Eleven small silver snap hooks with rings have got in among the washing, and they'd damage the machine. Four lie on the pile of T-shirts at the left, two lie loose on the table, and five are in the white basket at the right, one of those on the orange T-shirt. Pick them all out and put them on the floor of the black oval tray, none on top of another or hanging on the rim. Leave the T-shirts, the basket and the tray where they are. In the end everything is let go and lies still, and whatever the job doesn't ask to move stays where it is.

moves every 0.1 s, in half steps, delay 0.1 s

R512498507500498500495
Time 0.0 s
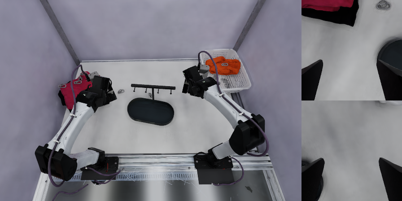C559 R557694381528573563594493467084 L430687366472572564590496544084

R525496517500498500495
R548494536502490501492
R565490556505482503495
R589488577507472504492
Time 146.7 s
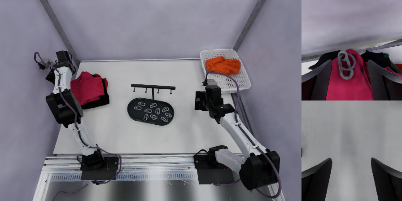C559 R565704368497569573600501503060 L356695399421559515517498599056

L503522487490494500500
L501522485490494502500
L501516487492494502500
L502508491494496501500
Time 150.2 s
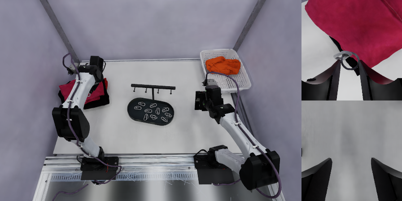C559 R565704368497569573600501503060 L411691382435570531540496592028

L647546454501516479490
L648548456503516479490
L648548456503514479490
L646550456503514479490
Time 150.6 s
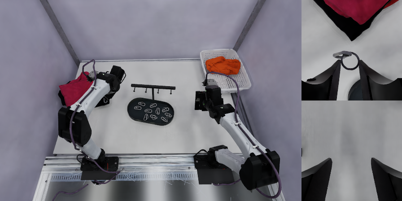C559 R565704368497569573600501503060 L435700377445574539551493586028

L647548462505512478490
L649552468505512476490
L654560473503512477490
L650568482501514477490
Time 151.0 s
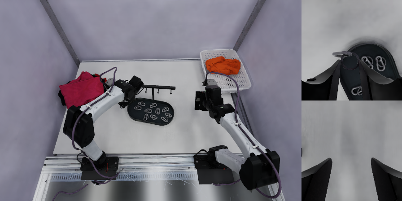C559 R565704368497569573600501503060 L458707371457577547560485579028

L646570491501516477490
L597576503495512487490
L552580510490506494490
L509572510486500501490
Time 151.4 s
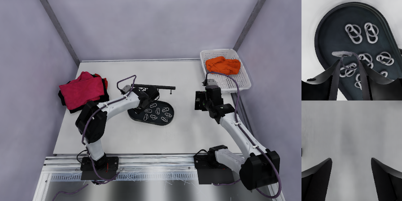C559 R565704368497569573600501503060 L476719370466580549566483574028

L484564502483498508490
L476550495484498510490
L477540491484500510490
L485534487485500508490
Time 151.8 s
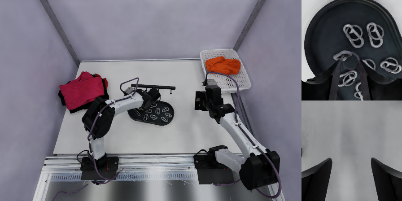C559 R565704368497569573600501503060 L475726371463581545565488575028

L487522489487502505490
L489510490490500502490
L490506492492500502490
L490506492492500502490
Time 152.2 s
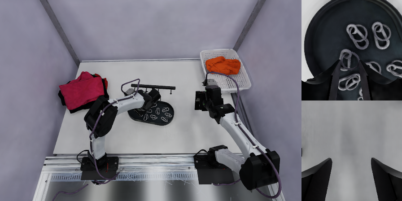C559 R565704368497569573600501503060 L474728370462582543565490575028

L490506492492500502490
L490506492492500502490
L490504492493502504490
L492504492495502503490
L494504493
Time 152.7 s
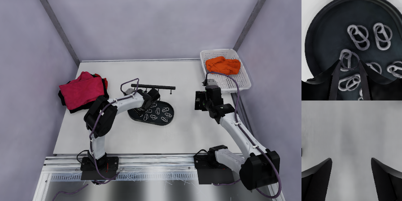C559 R565704368497569573600501503060 L474729370462583542565491575028

L497502495
L497502497
hold
hold
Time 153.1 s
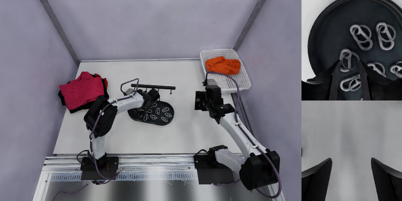C559 R565704368497569573600501503060 L473729370462583541565493575028

hold
L500510500499500502490
L497522497495500505490
L498520499495500505514
L500512500499500502508
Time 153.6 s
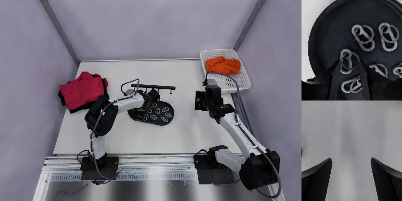C559 R565704368497569573600501503060 L473732369460583539566496575028

L500500502500500500507
L503496503
L503496503
L503496503
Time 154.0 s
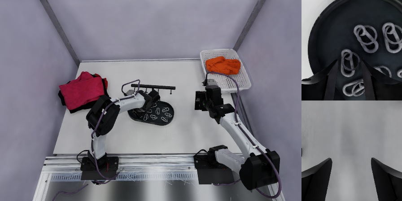C559 R565704368497569573600501503060 L473732369459583539566497575036

L503496503
L505482505505500497500
L508468508508500492500
L518438506512506489500
L525410502515512486500
L512398505513534493500
L496398509508552500500
L482416511507568511506
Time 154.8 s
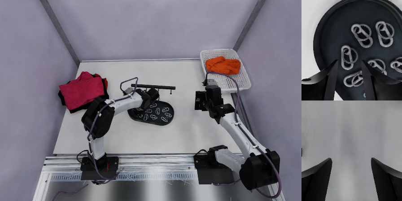C559 R565704368497569573600501503060 L473722369466582545573493568036

L468436512507576519506
L461448508511576520511
L465446507516576517507
L471440501523576511511
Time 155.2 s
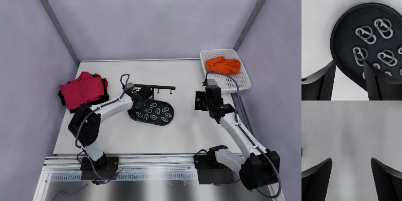C559 R565704368497569573600501503060 L465716368474580554592502540047

L477436497528576506507
L476440494531574501511
L471444491530570497506
L472450494530560495500
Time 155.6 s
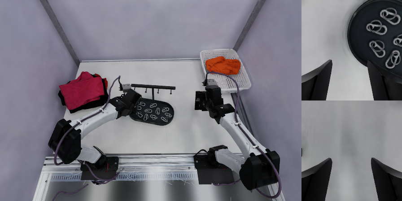C559 R565704368497569573600501503060 L457710363491575566600504509059

L473454498527552493500
L483462506525542492500
L486470510521532493500
L495474514518524491500
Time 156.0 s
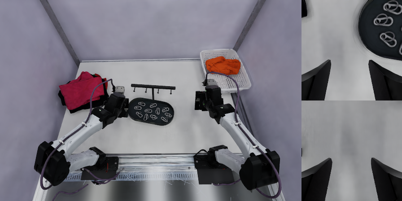C559 R565704368497569573600501503060 L449706360504570571600503491059

L500478516517516492500
L508478517515512492500
L514478517515510492500
L517478519514508490500
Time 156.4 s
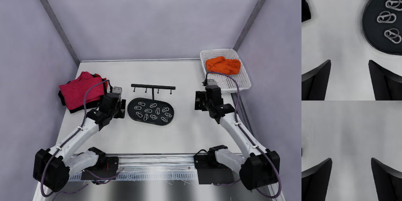C559 R565704368497569573600501503060 L447706360508570571599503486059

L517478519514504490500
L515476519514504490500
L514476517514502490500
L514478517514502490500
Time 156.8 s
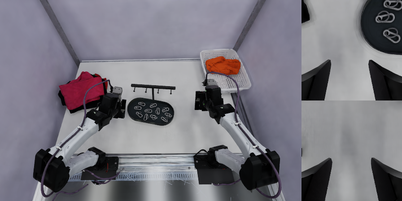C559 R565704368497569573600501503060 L448706361510569572599502484059

L512482514511502493500
L509490510507500496500
L503496505
hold
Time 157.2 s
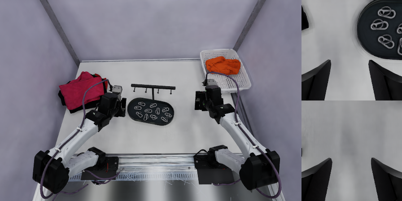C559 R565704368497569573600501503060 L449703363512565575599500484059

hold
L497504497
L499504496
L498504499
L498504499
L498502499
L498502499
L498502499
L498502499
hold
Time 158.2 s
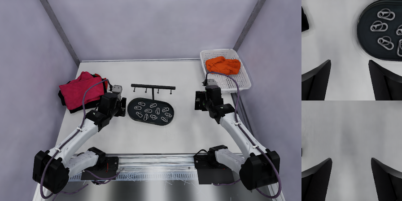C559 R565704368497569573600501503060 L449703363512564576599500484059

L500504498
hold
hold
hold
hold
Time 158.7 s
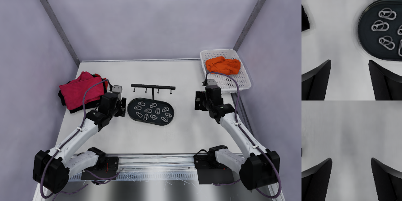C559 R565704368497569573600501503060 L449704363511565575599501484059

hold
hold
hold
hold
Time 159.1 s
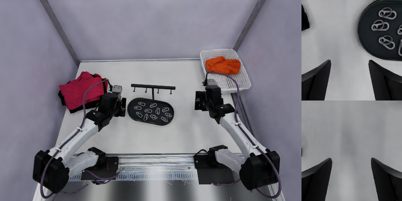C559 R565704368497569573600501503060 L449704362511565575599501485059

hold
hold
hold
hold
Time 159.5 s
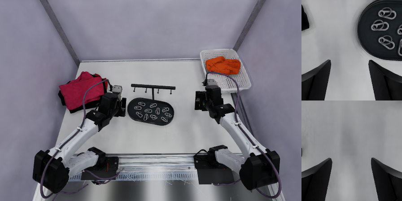C559 R565704368497569573600501503060 L449704362511565575599501484059

hold
hold
hold
hold
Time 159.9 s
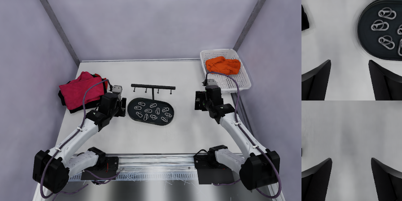C559 R565704368497569573600501503060 L449704362511565575599501484059

done
